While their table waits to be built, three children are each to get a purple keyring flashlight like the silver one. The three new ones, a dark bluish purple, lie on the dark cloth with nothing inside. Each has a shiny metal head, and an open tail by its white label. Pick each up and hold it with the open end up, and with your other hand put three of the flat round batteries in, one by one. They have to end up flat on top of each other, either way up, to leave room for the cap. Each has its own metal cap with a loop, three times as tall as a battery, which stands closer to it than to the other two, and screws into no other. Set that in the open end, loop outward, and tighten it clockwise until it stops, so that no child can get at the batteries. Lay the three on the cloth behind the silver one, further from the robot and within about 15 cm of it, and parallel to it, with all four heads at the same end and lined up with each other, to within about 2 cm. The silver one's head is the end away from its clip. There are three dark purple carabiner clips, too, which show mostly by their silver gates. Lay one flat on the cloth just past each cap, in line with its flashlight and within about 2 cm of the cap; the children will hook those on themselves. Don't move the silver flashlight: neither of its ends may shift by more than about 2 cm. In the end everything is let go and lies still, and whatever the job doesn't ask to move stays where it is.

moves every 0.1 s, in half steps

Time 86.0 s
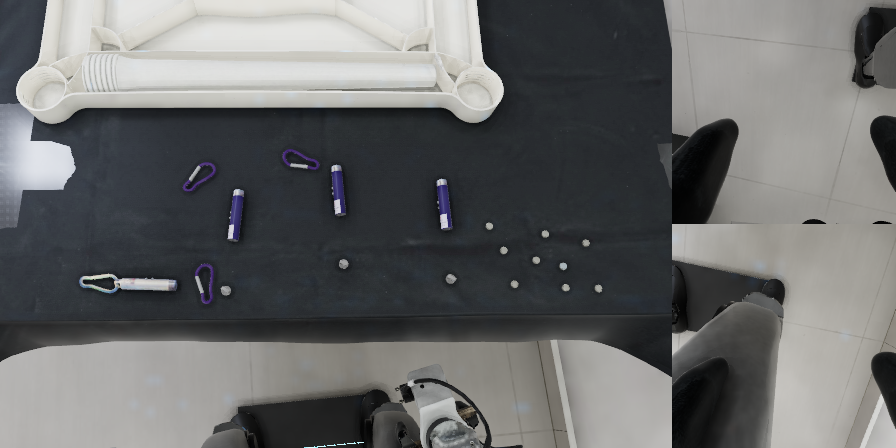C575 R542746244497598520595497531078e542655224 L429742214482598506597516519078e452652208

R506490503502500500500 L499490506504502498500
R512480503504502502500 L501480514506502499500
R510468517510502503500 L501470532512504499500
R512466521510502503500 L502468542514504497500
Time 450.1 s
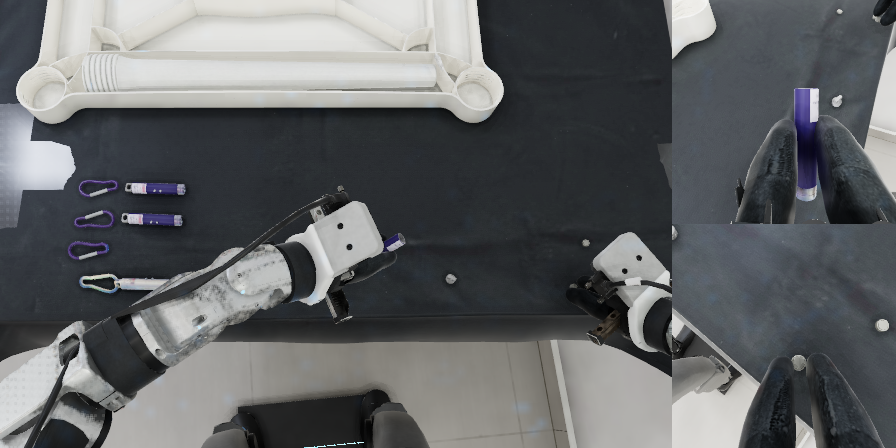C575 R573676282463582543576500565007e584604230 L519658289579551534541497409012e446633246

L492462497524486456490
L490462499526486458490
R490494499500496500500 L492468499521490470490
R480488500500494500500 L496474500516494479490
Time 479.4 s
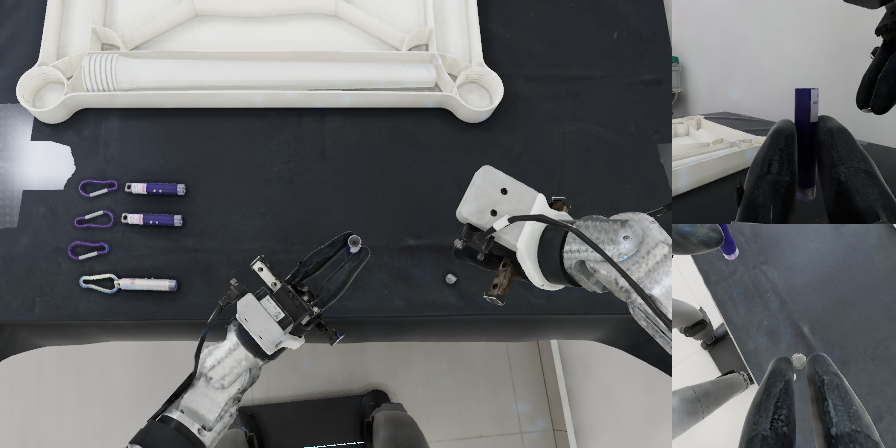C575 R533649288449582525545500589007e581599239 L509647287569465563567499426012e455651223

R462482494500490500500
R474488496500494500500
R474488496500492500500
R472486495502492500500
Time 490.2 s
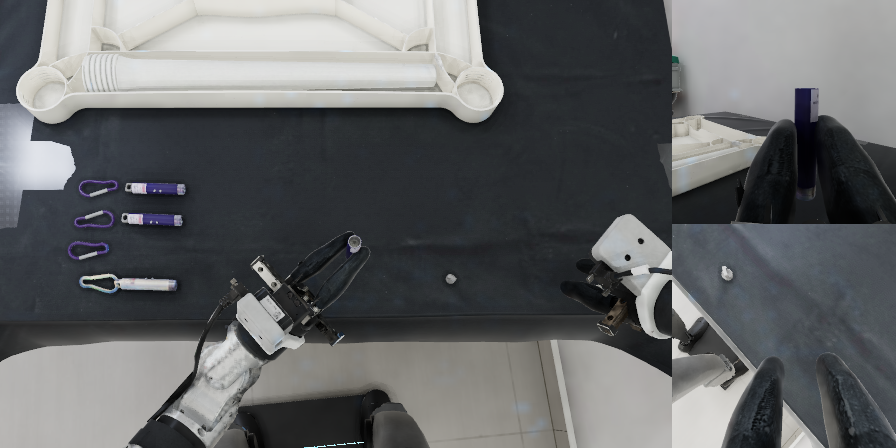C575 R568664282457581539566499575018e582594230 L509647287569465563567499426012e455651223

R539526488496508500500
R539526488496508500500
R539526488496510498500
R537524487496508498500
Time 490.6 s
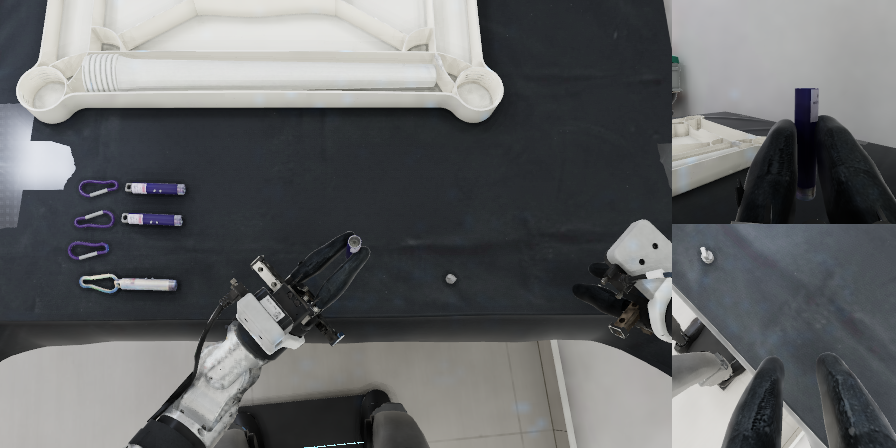C575 R572667282458581540569500572018e583597231 L509647287569465563567499426012e455651223

R537524487496508498500
R537524487496508498500
R537524487496510498500
R535524487496508498500
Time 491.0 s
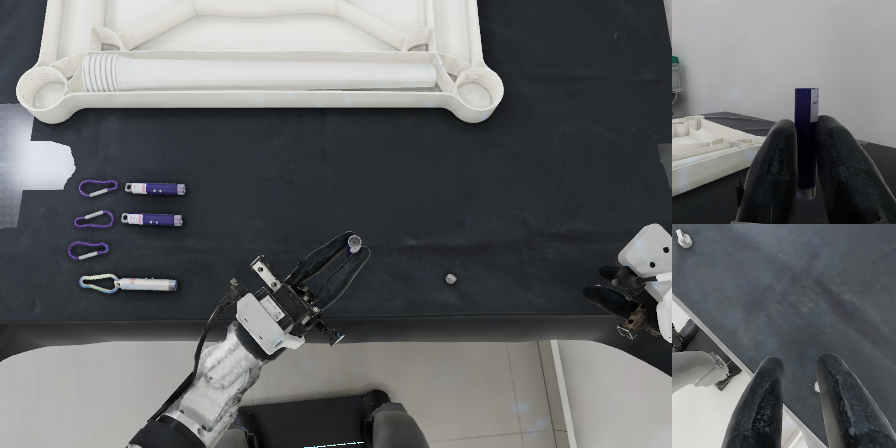C575 R576671282459581542571500570018e583600232 L509647287569465563567499426012e455651223

R533522487496508498500
R531520487496508498500
R532518485496506498500
R530518485496506498500
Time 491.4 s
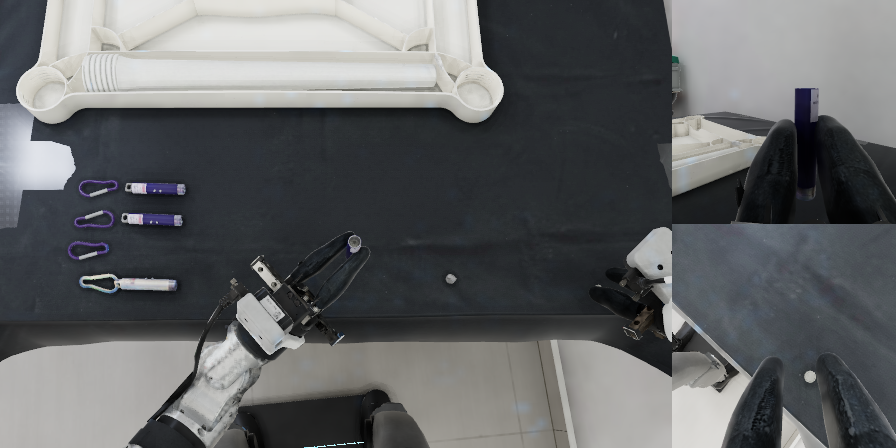C575 R579673282460581543573500568018e583603233 L509647287569465563567499426012e455651223

R527516487496506498500
R525514486496506498500
R521516486496504496500
R517518486494504495500
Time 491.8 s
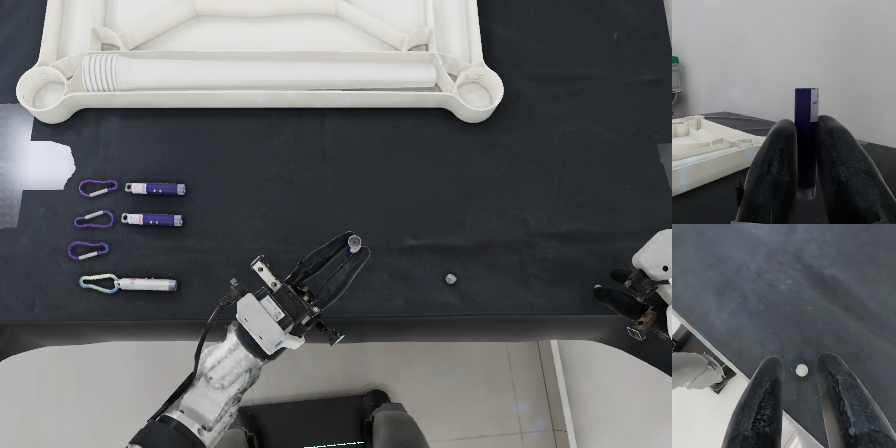C575 R581675283460580544575500567018e583605233 L509647287569465563567499426012e455651223

R515518487494502495500
R515516487494502495500
R515516487494502495500
R513514485494502495500
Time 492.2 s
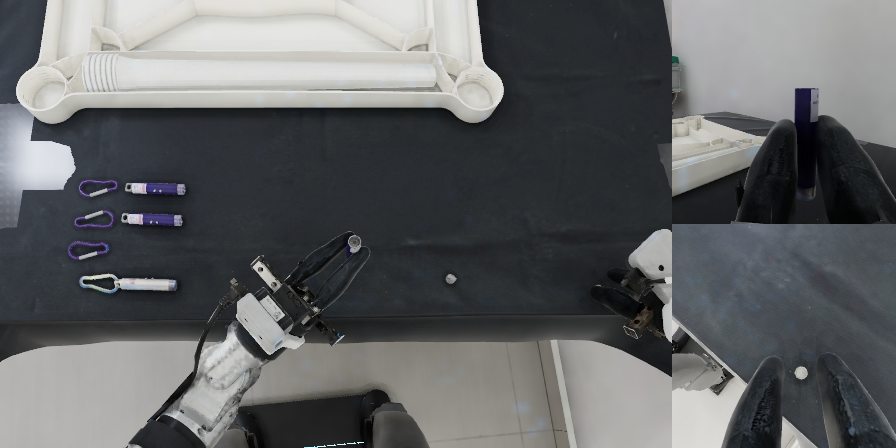C575 R581676283460580544575501566018e583606234 L509647287569465563567499426012e455651223

R513514485494502495500
R513514485494502495500
R515514485494502495500
R515514485496502496500
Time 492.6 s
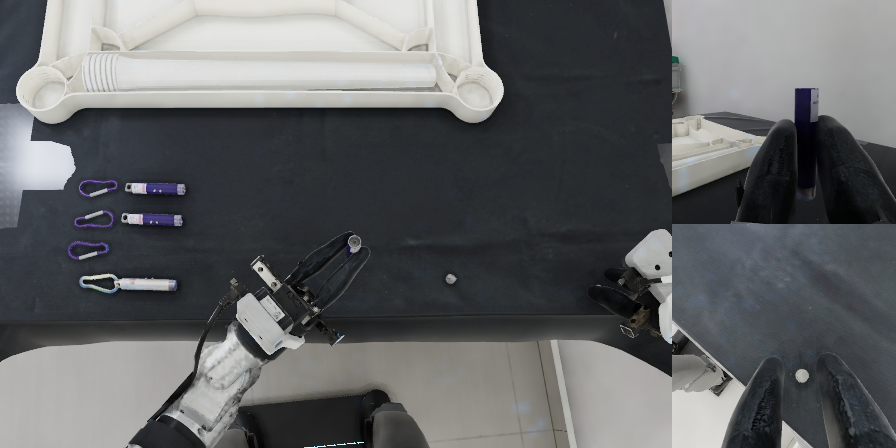C575 R581678283460580544575501566018e583607234 L509647287569465563567499426012e455651223

R515512485494502495500
R513512485494500495500
R513512485494500495500
R513514487494502495500
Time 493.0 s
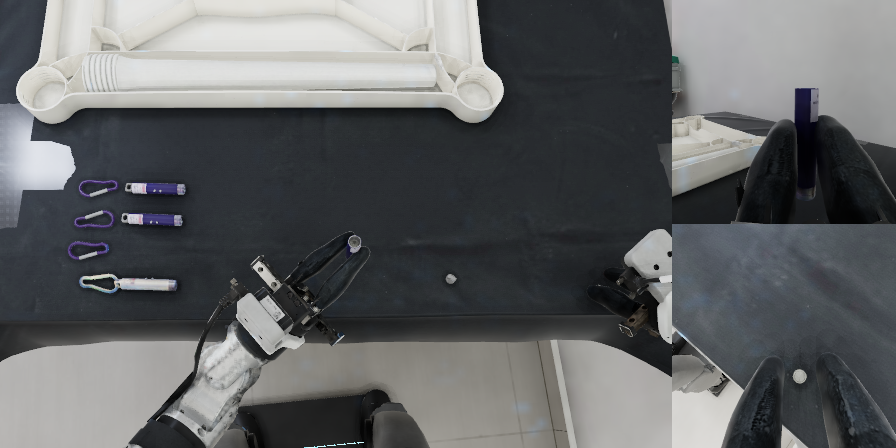C575 R581679284461580545575500566018e583608235 L509647287569465563567499426012e455651223

R513512487496502496500
R513512485496502496500
R513512485
R513512485494500495500
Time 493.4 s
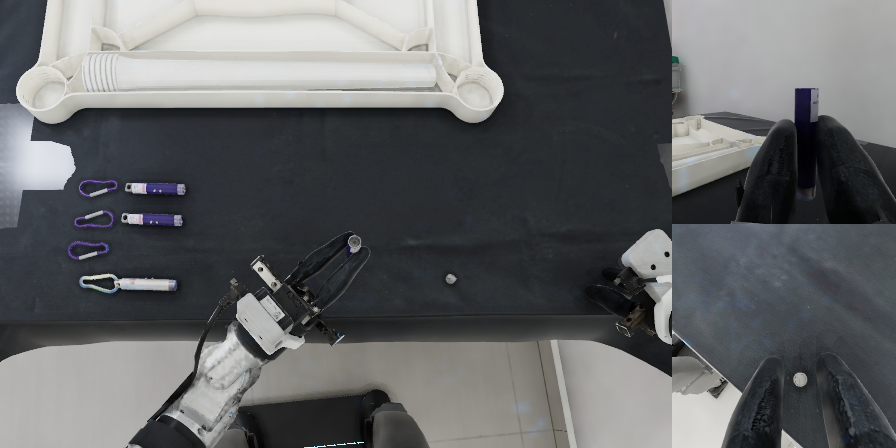C575 R581679284461580545576500565018e583609235 L509647287569465563567499426012e455651223

R513512485494500495500
R516508483494500495500
R514508483494502497500
R514506483494500497500
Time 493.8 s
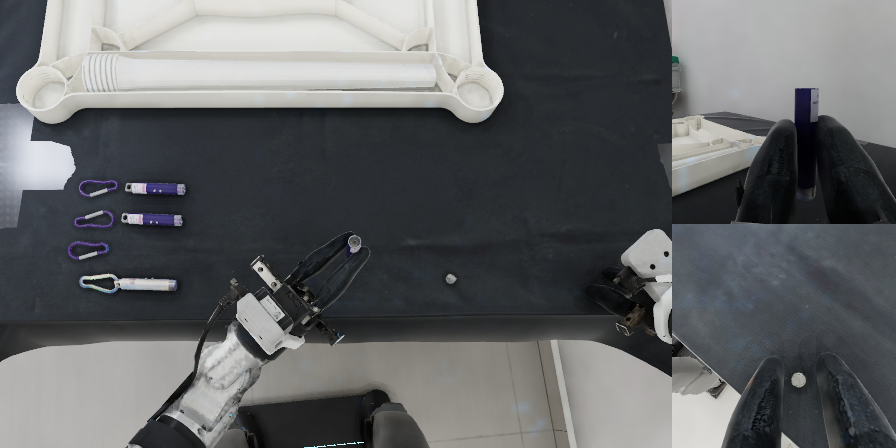C575 R581680284461580545576500565018e583609235 L509647287569465563567499426012e455651223

R514506483494500495500
R511506487
R507504491
R505502494
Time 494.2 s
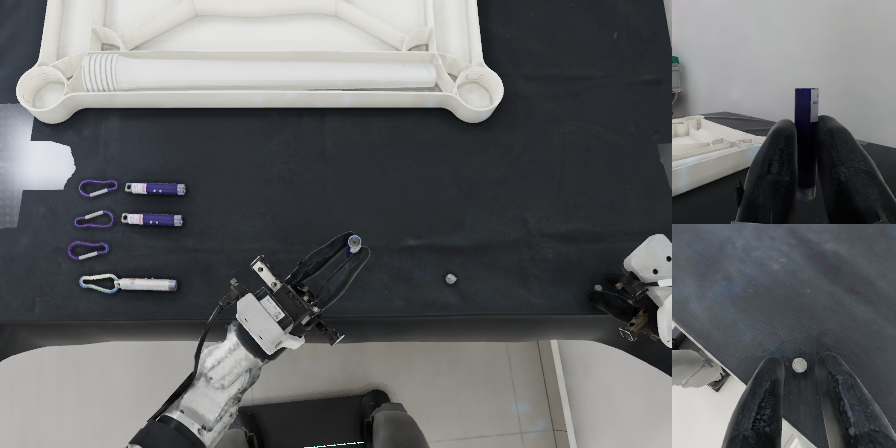C575 R582681283462582543576501565018e583609235 L509647287569465563567499426012e455651223

hold
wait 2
R502502500
R504508500
R504510500
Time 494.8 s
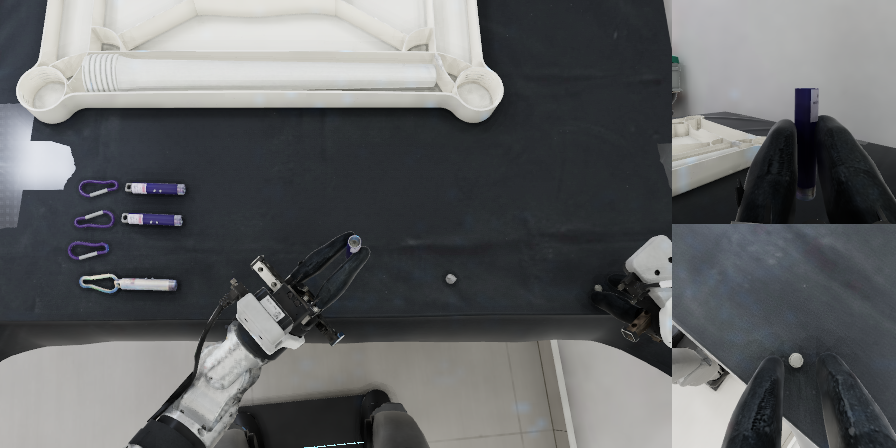C575 R583681282463582544576500565018e583610235 L509647287569465563567499426012e455651223

R498512500
R498508500
R496506500
R496504500
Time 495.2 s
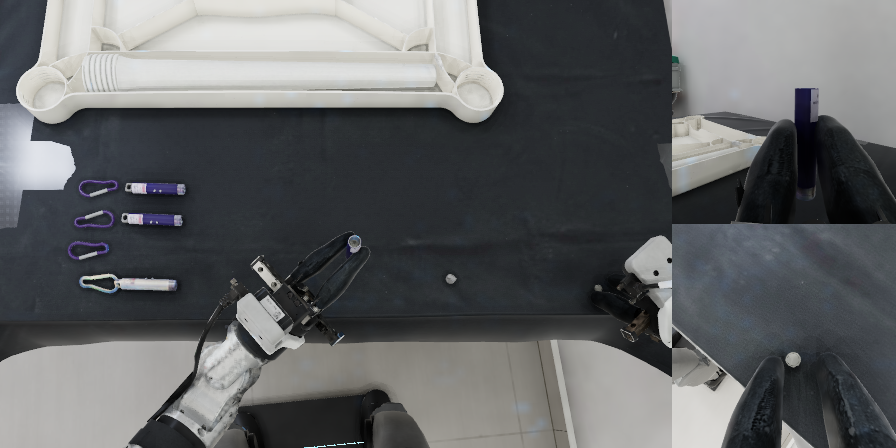C575 R584682283463582544576500565018e583611235 L509647287569465563567499426012e455651223

R496504500
R496504498500500502488
R496504498500500502488
R496504498500502502495
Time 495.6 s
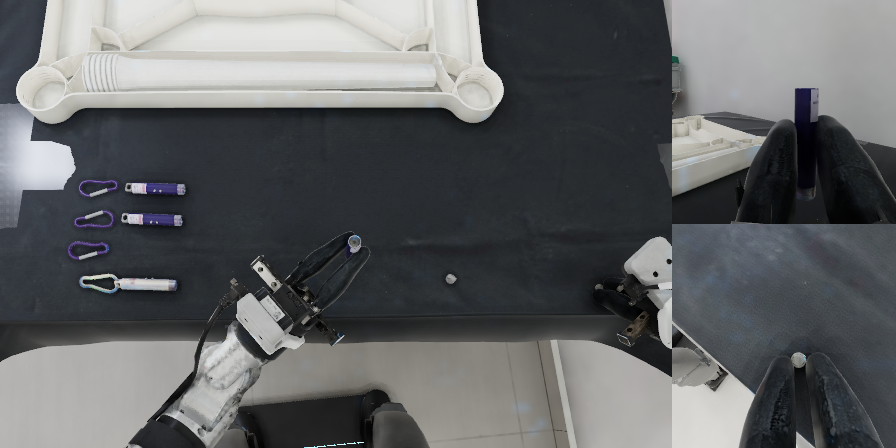C575 R583682282462582544575500566007e583611235 L509647287569465563567499426012e455651223

R498504498
R496504498
R496504498
R498504498
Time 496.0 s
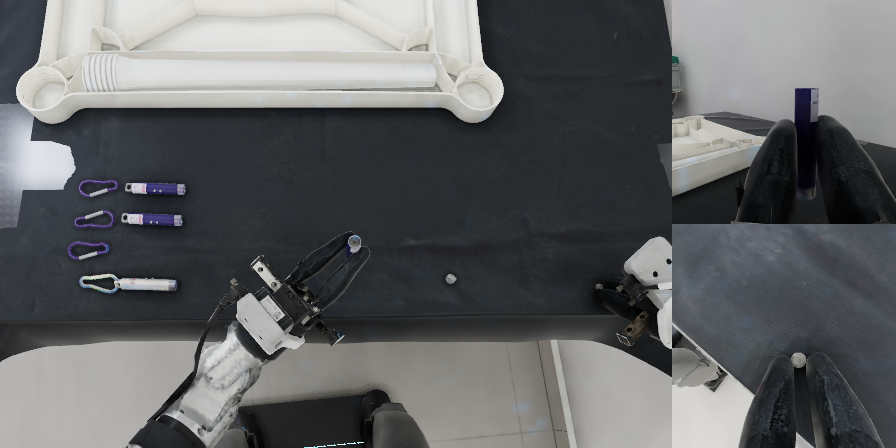C575 R583682282462582544576499566007e583611235 L509647287569465563567499426012e455651223

R498504498
R498496498
R498492498
R496480498
R500468500
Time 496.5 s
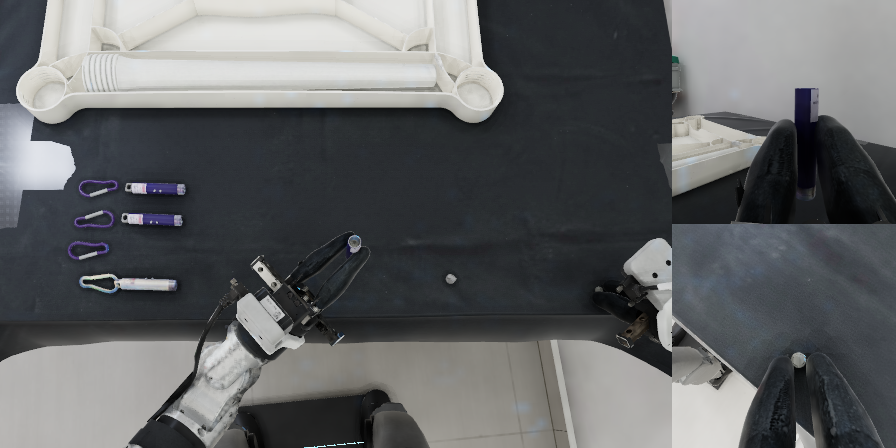C575 R583681281463583542576501565007e583610235 L509647287569465563567499426012e455651223

R500458504
R501464510
R499474512
R499484512
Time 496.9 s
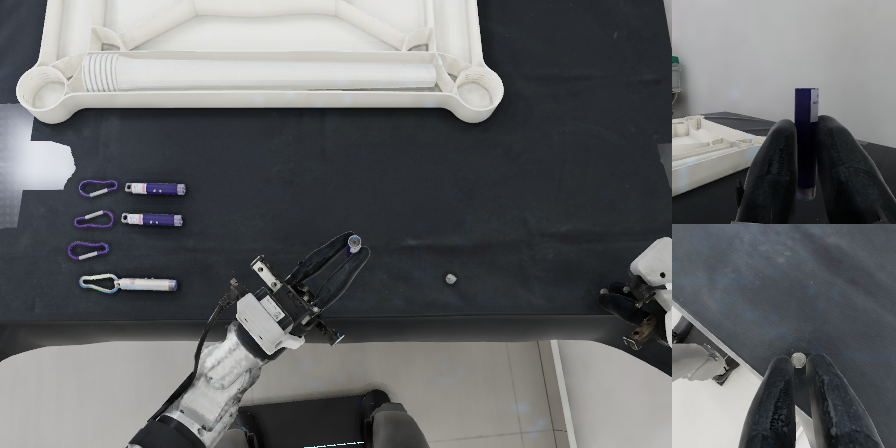C575 R583678280463583541576502565007e583606234 L509647287569465563567499426012e455651223

R501484512
R501484514
R501484514
R501488510
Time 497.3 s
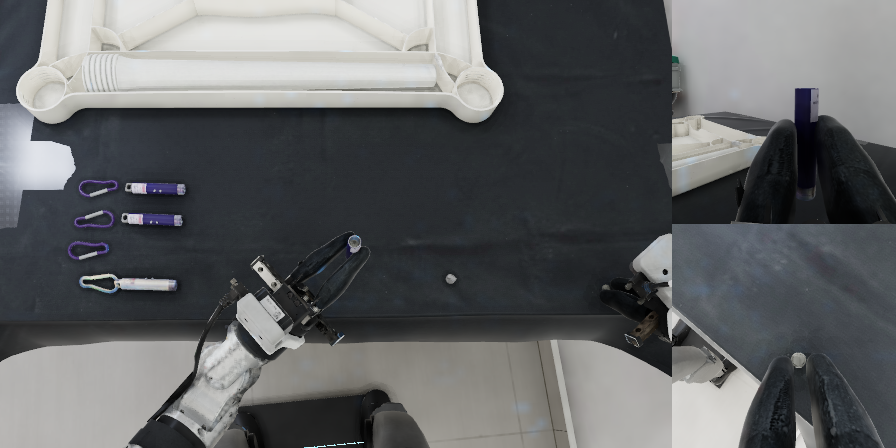C575 R583677281463582543576501565007e583606234 L509647287569465563567499426012e455651223

R501494506
R500496504
hold
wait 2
R490494501500496500500
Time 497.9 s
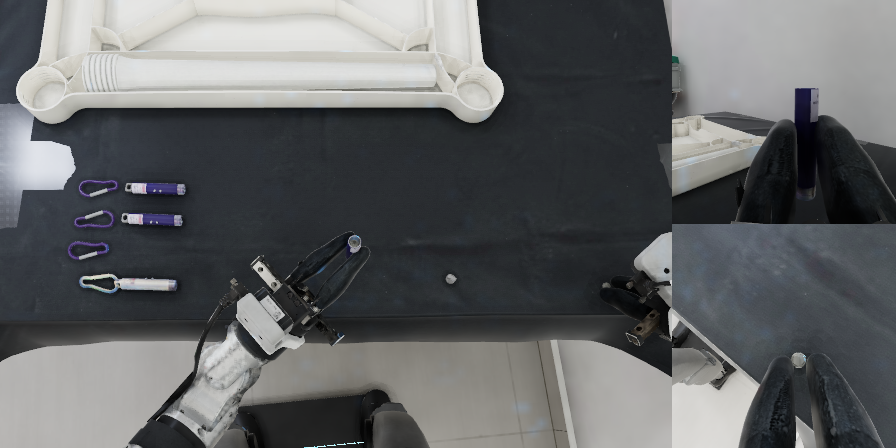C575 R583676282462582543576501565007e583605234 L509647287569465563567499426012e455651223

R480488500500494500500
R470486499498492500500
R468488497496492498500
R466488497496492500500
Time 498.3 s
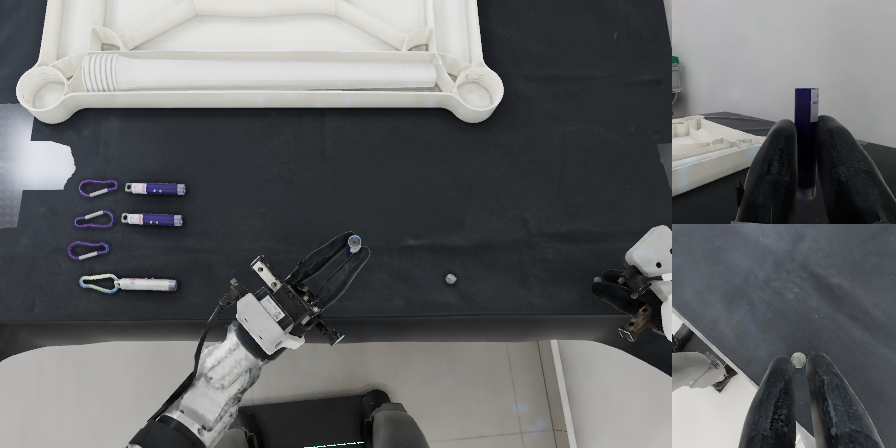C575 R579673283461581543574500567007e583602233 L509647287569465563567499426012e455651223

R466488495498492500500
R466488497498492500500
R466488497498492500500
R476492498498492500500
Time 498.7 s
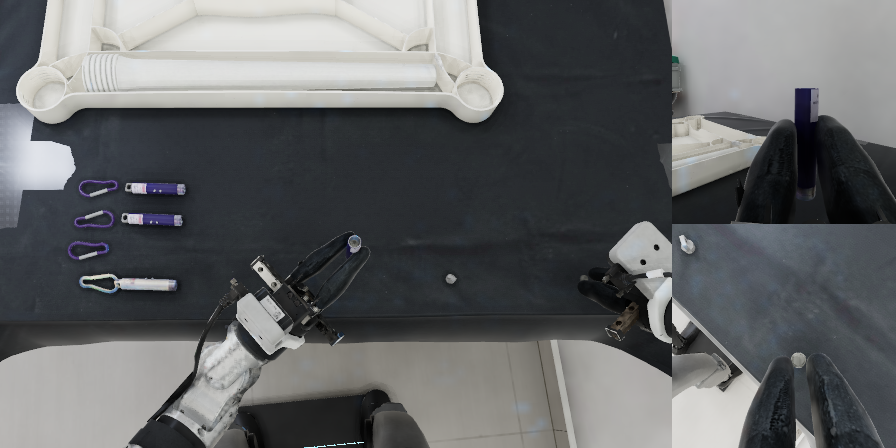C575 R574670283459581541571501570007e583599232 L509647287569465563567499426012e455651223

R476494498498492500500
R472490499498492500500
R468486499500492498500
R466486497500492498500
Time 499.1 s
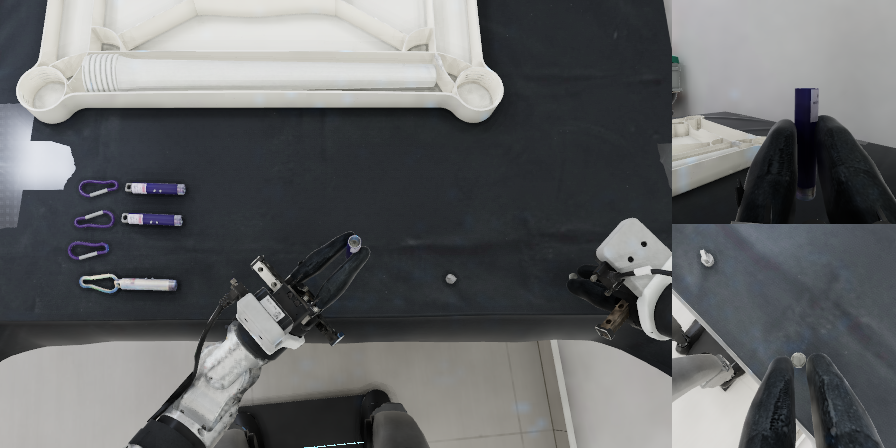C575 R569668283458582539569500573007e583597232 L509647287569465563567499426012e455651223

R466488497498490500500
R464488499498490500500
R466486499498490500500
R466486499498492500500
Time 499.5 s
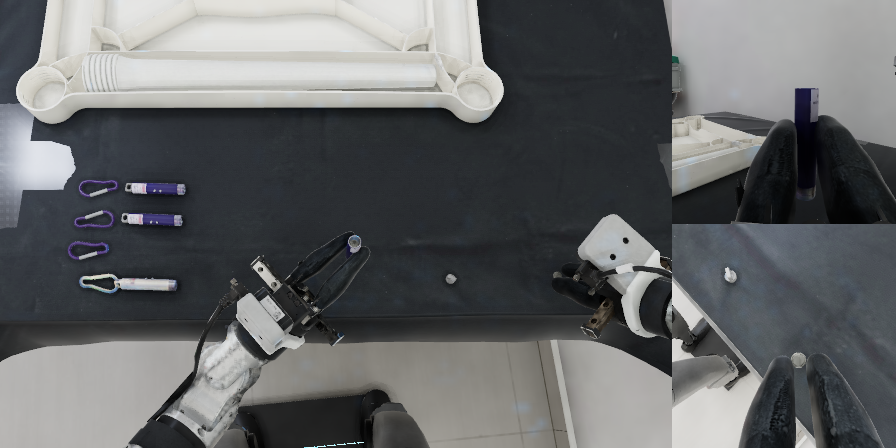C575 R564665283456582537565501576007e582595231 L509647287569465563567499426012e455651223

R474490500500494500500
R474490500500492500500
R472488499500492498500
R468486501500490498500
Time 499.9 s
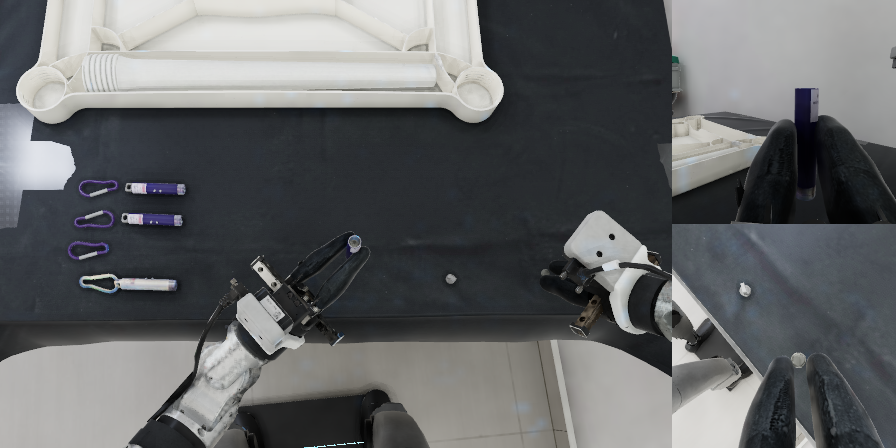C575 R560663283455582536563501578007e582594231 L509647287569465563567499426012e455651223

R466486499500490498500
R466486499500490500500
R466484499500490500500
R466484501500490500500
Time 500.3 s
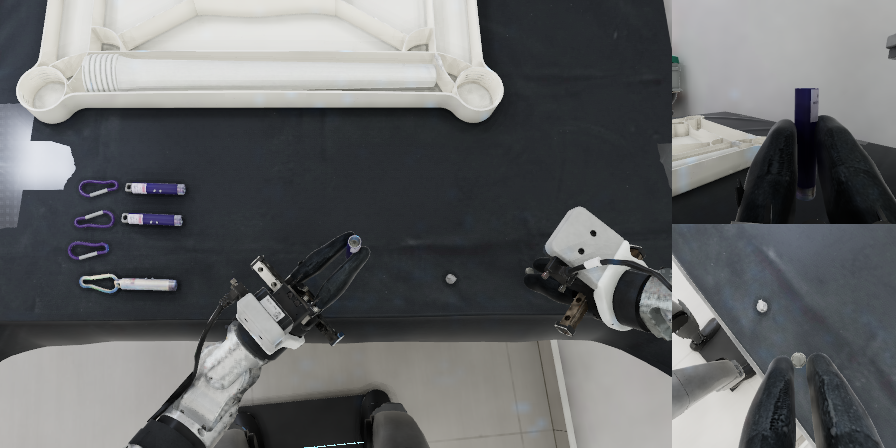C575 R555660283453582534559501581007e582594230 L509647287569465563567499426012e455651223

R464482501500490498500
R474488500500494498500
R474490500500492498500
R472488499500492500500
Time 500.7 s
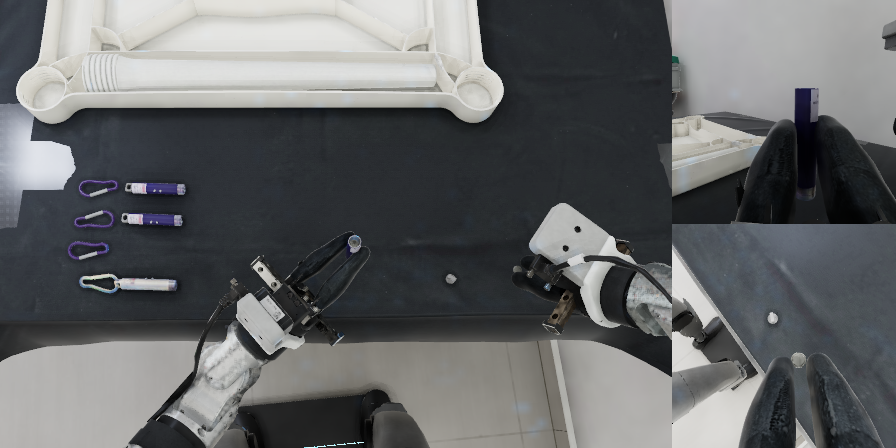C575 R551658283453582532557500582007e582593230 L509647287569465563567499426012e455651223

R466484501500490500500
R462484500500490500500
R462484500500490500500
R462484500500490500500
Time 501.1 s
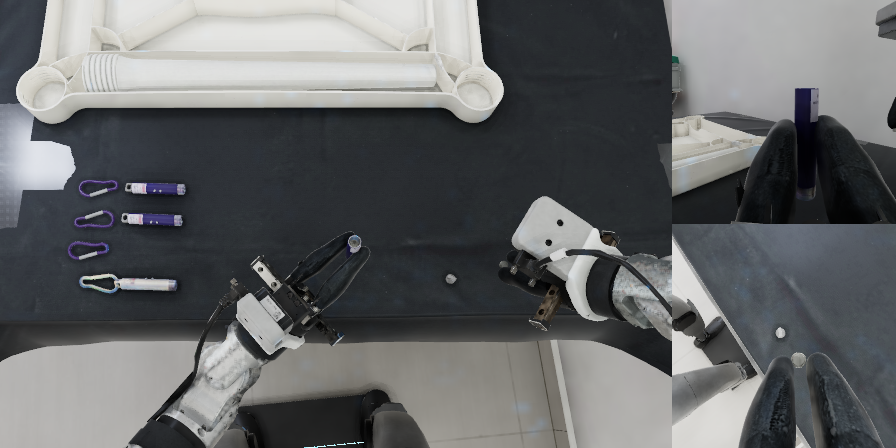C575 R547655284452582530553500585007e582594231 L509647287569465563567499426012e455651223

R462484500500490500500
R462484500500490500500
R472488499500492500500
R472488499500492500500
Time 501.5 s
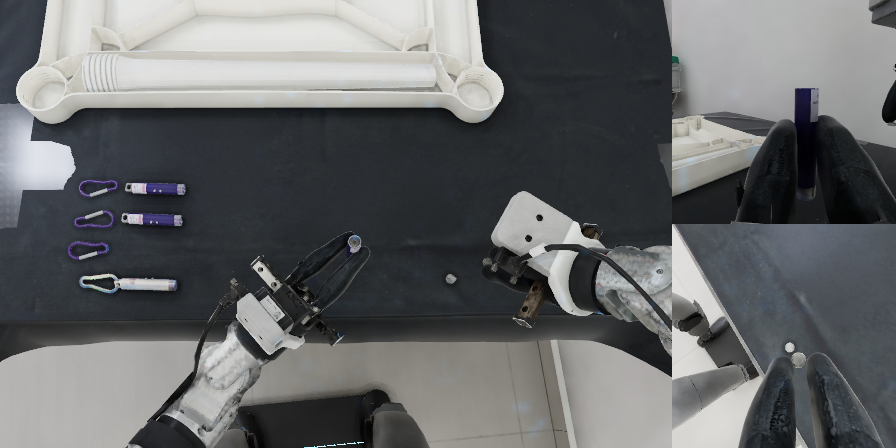C575 R542653284451583528550500586007e582594233 L509647287569465563567499426012e455651223

R468486499500492502500
R462482500500490502500
R462482500500490500500
R462482500500490500500
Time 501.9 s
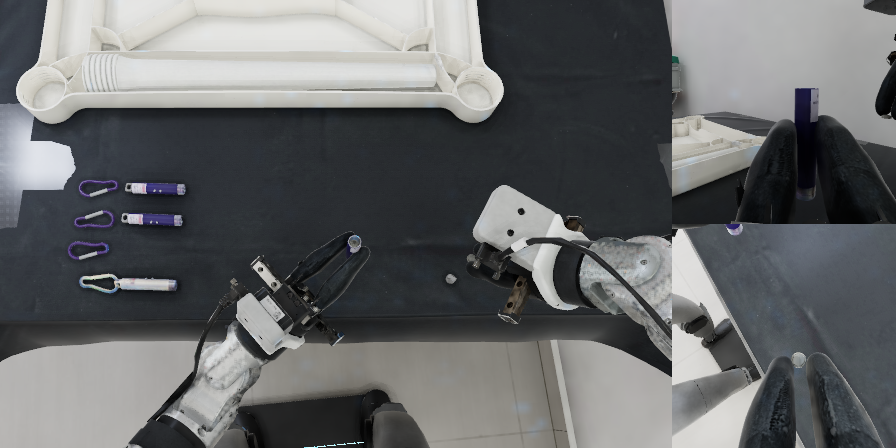C575 R537650284450583526547500588007e581596235 L509647287569465563567499426012e455651223

R464482499502490500500
R464482499502490500500
R462482498502490500500
R470488499500492500500
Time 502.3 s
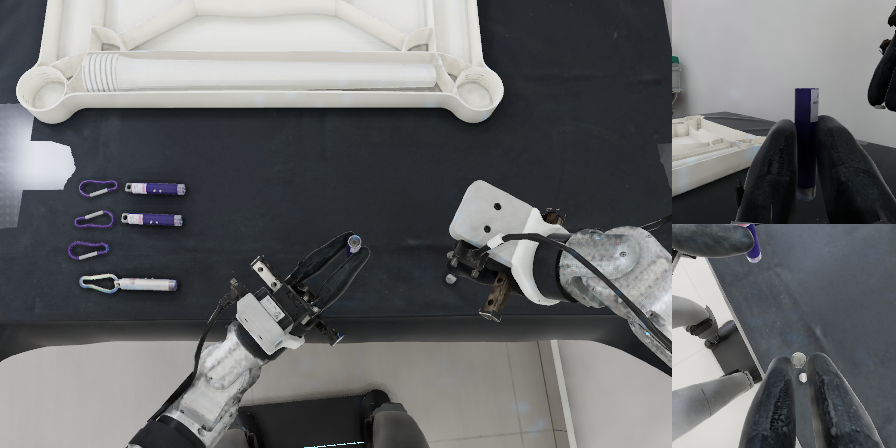C575 R532647284449582524543500590007e581597238 L509647287569465563567499426012e455651223

R474488500500492500500
R470484501502492500500
R464480501502490500500
R464480501502490500500
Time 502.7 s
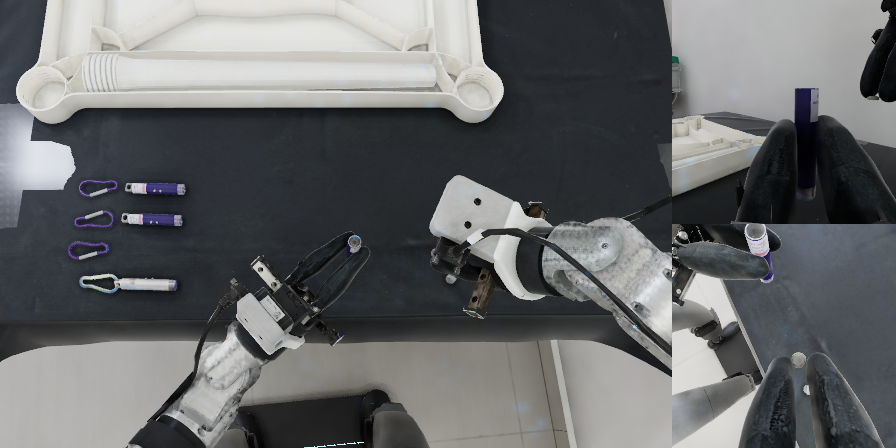C575 R527645284448582522540500592007e580598241 L509647287569465563567499426012e455651223

R466482501500490500500
R466482501502490500500
R464482501502490500500
R468482501502492500500
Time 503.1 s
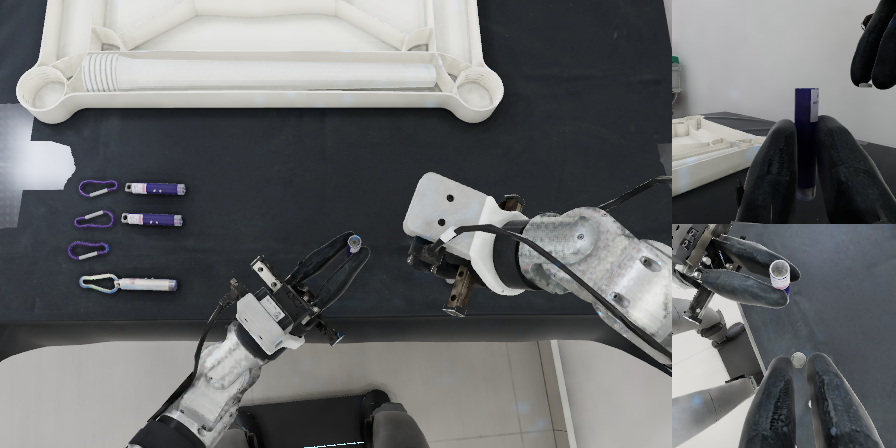C575 R522643284447582519535501594007e578599245 L509647287569465563567499426012e455651223

R476484502
R478488504
R473490506502496500500
R469492505e483516529
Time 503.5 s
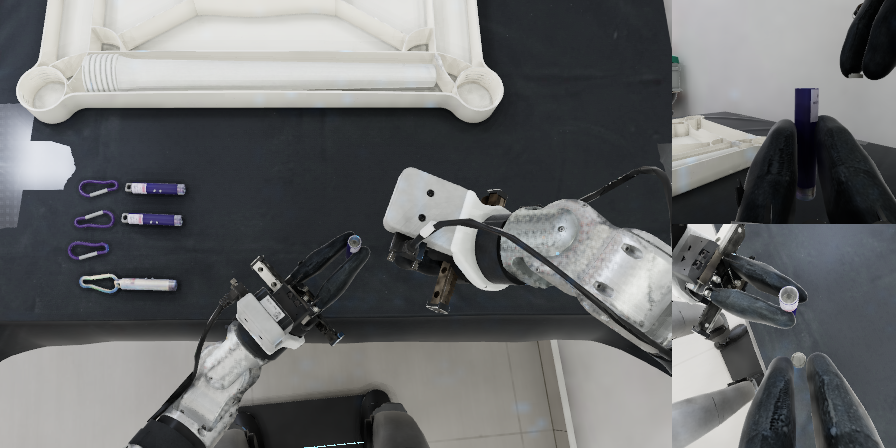C575 R518641284446583518533501594007e576600248 L509647287569465563567499426012e455651223

R473492506e484516525
R475490506504496500500
R479490508
R479492506
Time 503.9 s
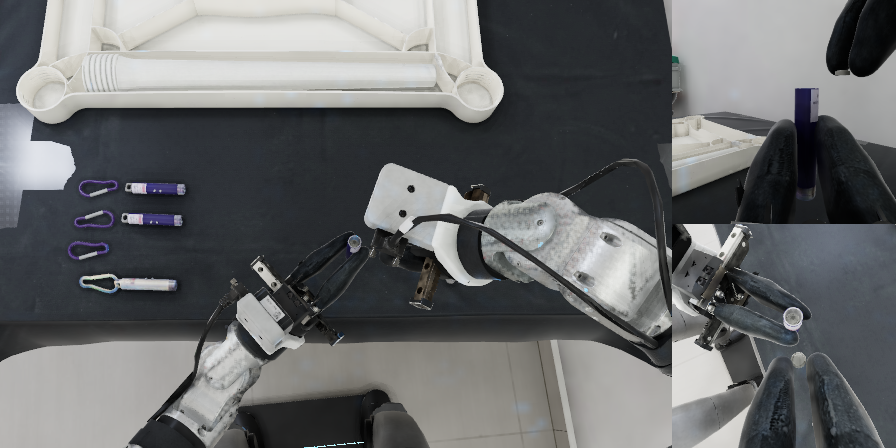C575 R515641285446583517532501595007e574602252 L509647287569465563567499426012e455651223

R479492506
R482492504502496500500
R482492504
R484492504
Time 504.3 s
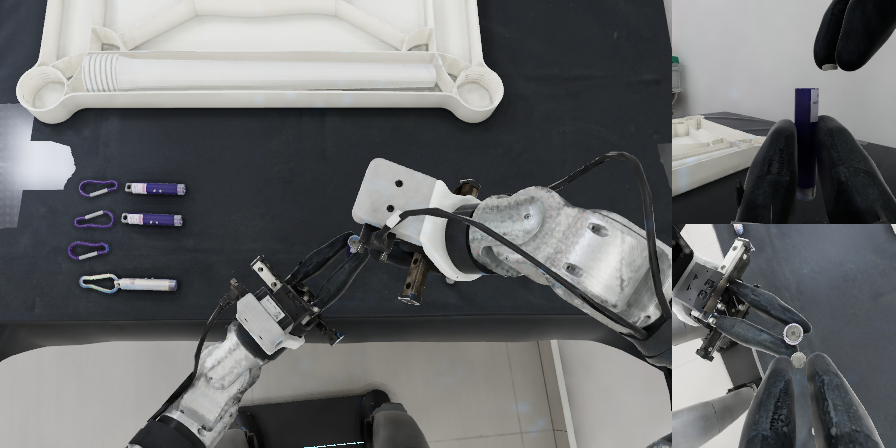C575 R513640285446583517532501595007e572602253 L509647287569465563567499426012e455651223

R486496503
R488498501
R488500501
R488500501
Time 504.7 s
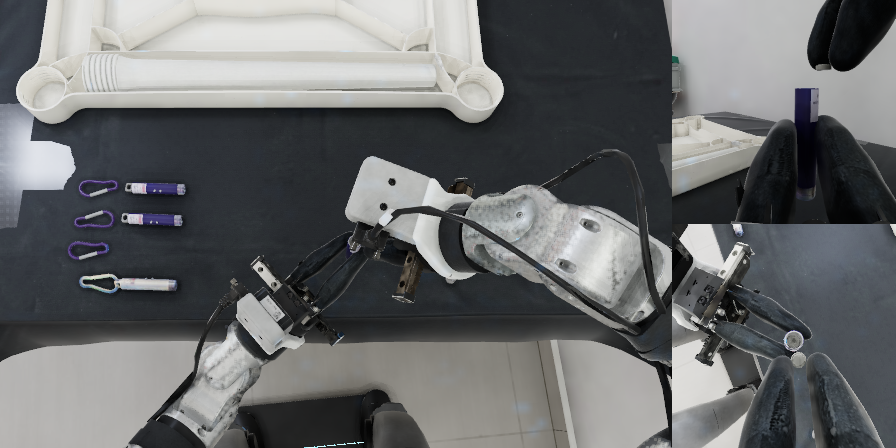C575 R511640286446583517532501595007e571603255 L509647287569465563567499426012e455651223

R488502501
R488500501
R490502501
R490502501
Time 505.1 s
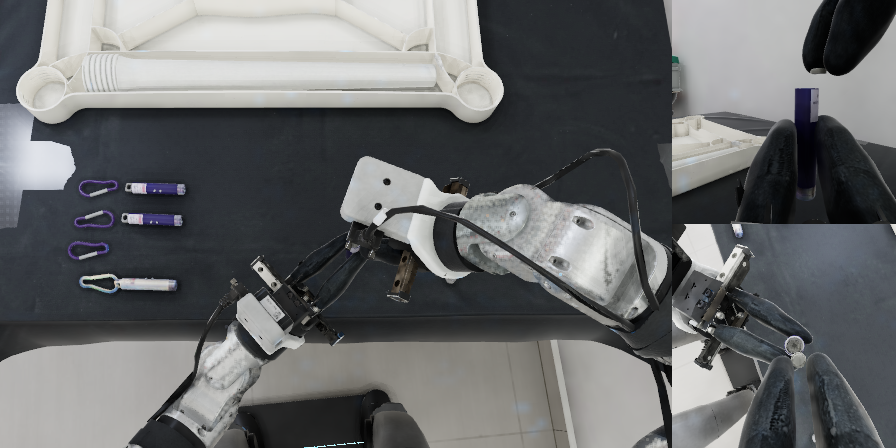C575 R511641286446583517532501595007e570603255 L509647287569465563567499426012e455651223

R490502501
R488502501
R490502501
R490502501
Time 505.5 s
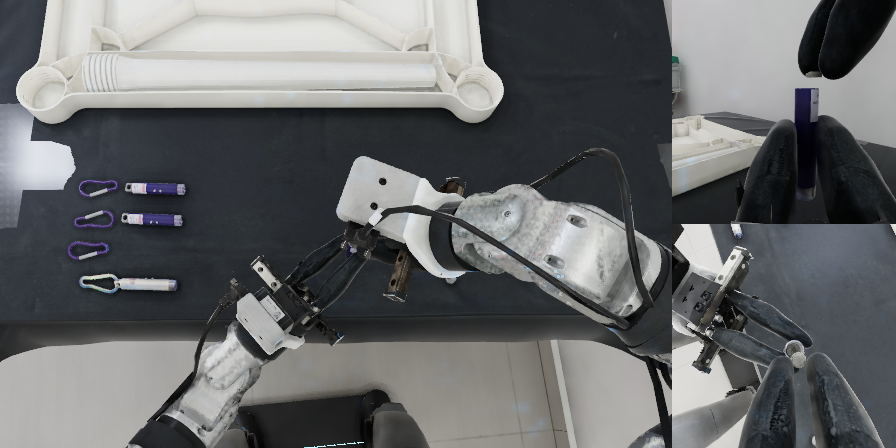C575 R510641286446583517532501595007e570604256 L509647287569465563567499426012e455651223

R490502501
R488502501
R490502501
R492500501
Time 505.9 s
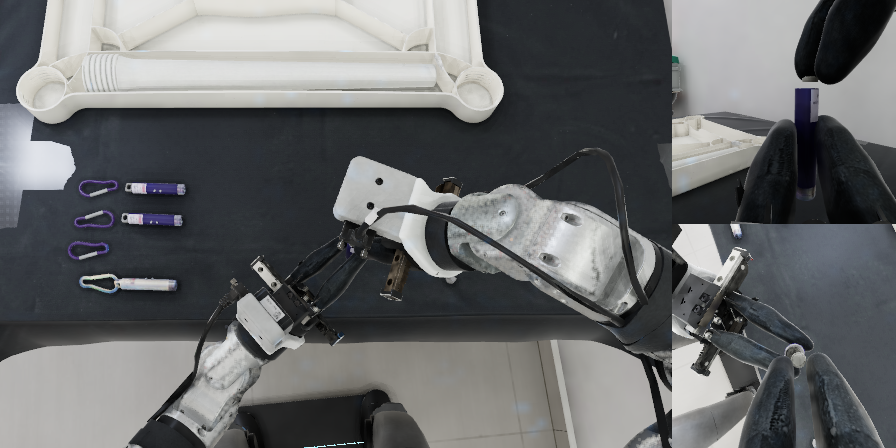C575 R509642286446583517532501595007e570604256 L509647287569465563567499426012e455651223

R492500499
R492498499
R492498499
R494498499
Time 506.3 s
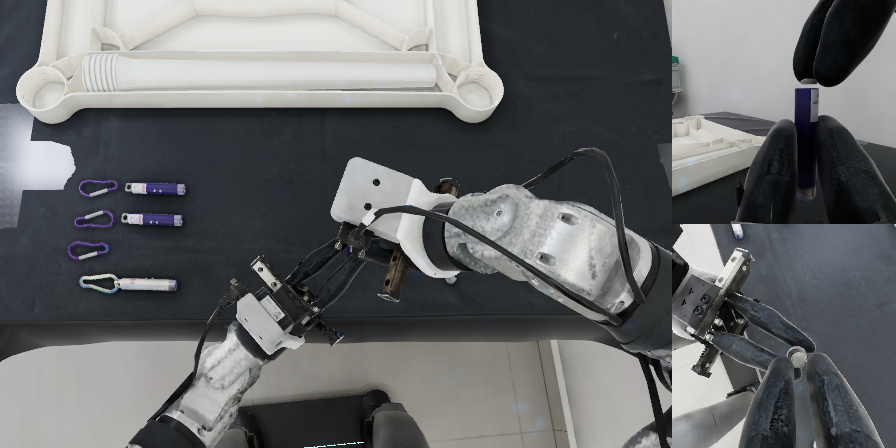C575 R509642286446583517531501595007e569604256 L509647287569465563567499426012e455651223

R496498500
R496498500
hold
hold
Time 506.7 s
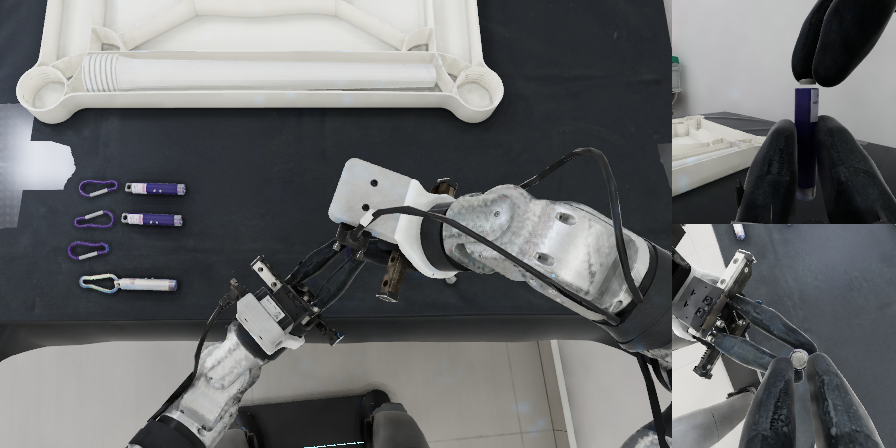C575 R508642286446583517531501595007e569604257 L509647287569465563567499426012e455651223

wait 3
R500498500500498500506
R500500500500498500506
hold
hold
